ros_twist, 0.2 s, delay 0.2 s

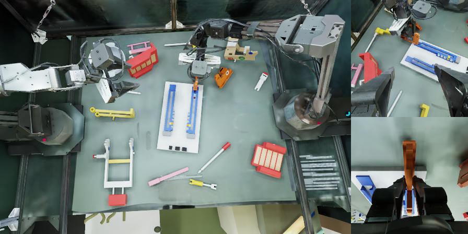R 159 -78 44, -47 9 -88, -18 -98 0, 8. L 98 138 241, 28 -78 -56, -93 -36 2, 62. Camera -204 20 861, 26 -1 -97, -6 -100 -1

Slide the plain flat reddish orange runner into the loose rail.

right_twist: {linear: {x: -0.021, y: 0.004, z: -0.004}, angular: {x: 0.00, y: 0.00, z: 0.00}}
right_gripper: {position: 0.000}
left_twist: {linear: {x: 0.000, y: 0.000, z: 0.000}, angular: {x: 0.00, y: 0.00, z: 0.00}}
left_gripper: {position: 0.063}
